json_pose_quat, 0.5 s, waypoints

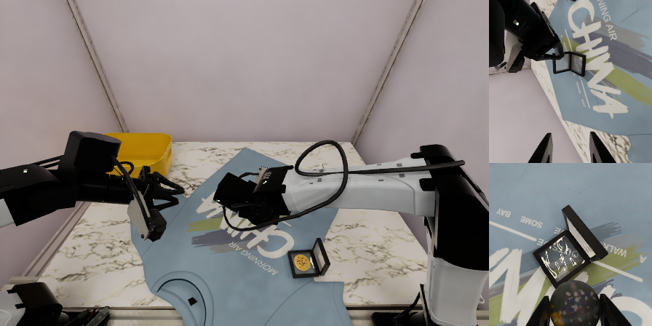R 273 -52 93, 65 -8 -76, -20 -98 -6, 43. L 225 162 195, 34 -75 -56, -24 50 -83, 33. Camera -86 -1 561, 77 -1 -64, 0 -100 1
{"right": {"position": [0.273, -0.052, 0.093], "rotation": [0.006, 0.931, -0.106, 0.349], "gripper": 0.043}, "left": {"position": [0.225, 0.162, 0.195], "rotation": [0.097, -0.193, 0.862, -0.459], "gripper": 0.033}}

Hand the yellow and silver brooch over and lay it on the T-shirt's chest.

{"right": {"position": [0.265, -0.032, 0.125], "rotation": [-0.149, 0.903, 0.080, 0.395], "gripper": 0.039}, "left": {"rotation": [0.098, -0.193, 0.862, -0.459], "gripper": 0.032}}
